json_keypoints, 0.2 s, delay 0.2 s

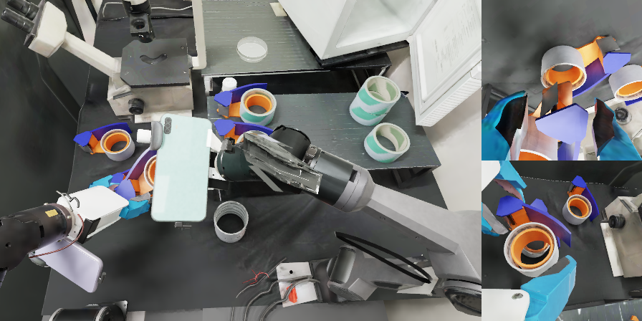R 250 65 206, 42 55 -72, 91 -22 35, 109. L 250 174 129, 49 -25 -83, 59 80 11, 57. Camera -3 5 714, 45 -14 -88, -18 -98 7
{"right": {"points": [200.0, -2.0, 292.3, 191.1, 78.9, 183.0, 308.6, 50.2, 228.6]}, "left": {"points": [191.2, 204.0, 229.6, 273.1, 205.2, 133.7, 227.5, 143.3, 125.2]}}

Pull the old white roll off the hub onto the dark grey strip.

{"right": {"points": [221.5, 26.6, 255.9, 212.9, 108.0, 146.6, 331.0, 78.8, 193.2]}, "left": {"points": [191.1, 203.8, 229.6, 263.1, 191.6, 131.9, 237.3, 156.4, 127.1]}}
